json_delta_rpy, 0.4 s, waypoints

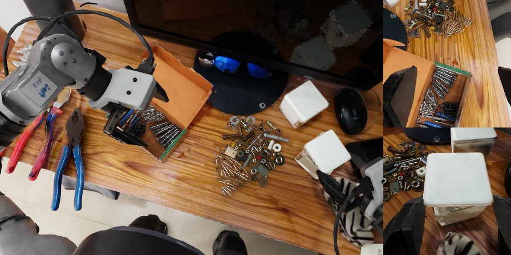R 284 -228 67, 59 63 -52, 72 -70 -3, 63. L 251 102 148, -7 -70 -71, -100 8 2, 79. Camera 110 -4 669, 27 8 -96, 28 -96 0

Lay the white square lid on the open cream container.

{"right": {"position": {"x": -2.0, "y": -4.6, "z": -4.9}, "rotation": {"roll": -1.2, "pitch": 0.4, "yaw": -0.3}, "grip": 1.00}, "left": {"position": {"x": 0.0, "y": 0.0, "z": 0.1}, "rotation": {"roll": 0.0, "pitch": -0.1, "yaw": -0.1}, "grip": 1.00}}
